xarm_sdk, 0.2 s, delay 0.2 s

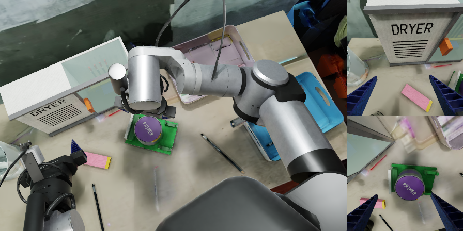R 403 -56 147, 10 4 -99, -66 -74 -10, 103. L 435 211 192, 79 -14 -60, -16 -99 2, 103. Camera 172 -11 982, 21 -13 -97, -53 -85 0
right.set_servo_cartesian([403.2, -56.1, 147.2, -174.5, -2.6, -41.9])
right.set_gripper_position(850)
left.set_servo_cartesian([434.9, 211.4, 191.8, 178.3, -52.9, -8.1])
left.set_gripper_position(850)

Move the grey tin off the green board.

right.set_servo_cartesian([389.5, -47.9, 131.3, -177.6, -1.6, -44.9])
